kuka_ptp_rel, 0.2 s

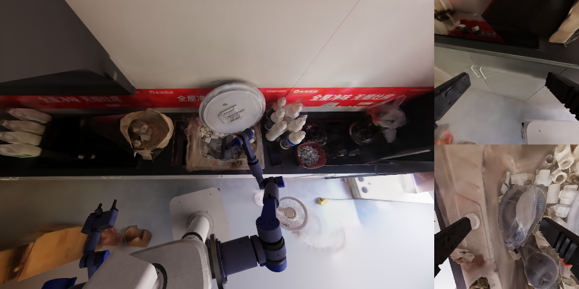R joints -50 61 85 -110 52 116 -43, 509 -337 86, 11 27 -96, 93 -37 0, 76. L joints 108 91 -74 -139 22 48 -14, 349 427 114, 85 0 -53, 1 -100 0, 82. Base. Head -28 47. Camera 282 -250 1050, 28 -7 -96, -24 -97 0

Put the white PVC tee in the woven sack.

R: PTP_REL {A1 8.99, A2 3.19, A3 -7.36, A4 14.26, A5 1.87, A6 -0.80, A7 -10.29}
R: GRIP(74.5)
SET_base({forward 0.3, left 0.1, turn_left 0.03})
